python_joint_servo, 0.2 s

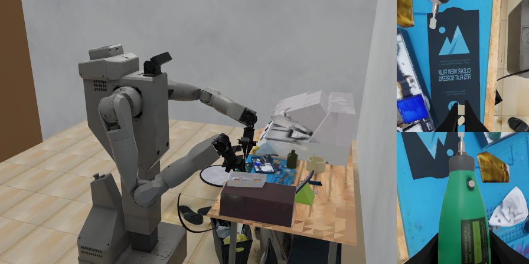R joints -16 -7 24 111 71 -38 93, 550 5 47, 38 34 -86, 92 -16 35, 48. L joints 58 60 -69 -104 14 37 68, 540 195 55, 0 -38 -92, -100 -1 1, 7. Torso joints -450. Base. Head 0 57. Camera 891 -1664 882, -30 89 -34, 95 32 0
right.servo_j([-0.281, -0.127, 0.426, 1.943, 1.239, -0.655, 1.618])
right.gripper.move(0.048)
left.servo_j([1.014, 1.052, -1.201, -1.822, 0.246, 0.644, 1.189])
left.gripper.move(0.007)
torso.move(-0.450)
base.move(0.000, 0.000, 0.000)
head.move(0.000, 0.999)

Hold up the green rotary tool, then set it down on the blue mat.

right.servo_j([-0.281, -0.141, 0.438, 1.941, 1.212, -0.659, 1.598])
right.gripper.move(0.006)
left.servo_j([1.014, 1.044, -1.222, -1.816, 0.217, 0.660, 1.185])
left.gripper.move(0.004)
base.move(0.000, 0.000, 0.001)
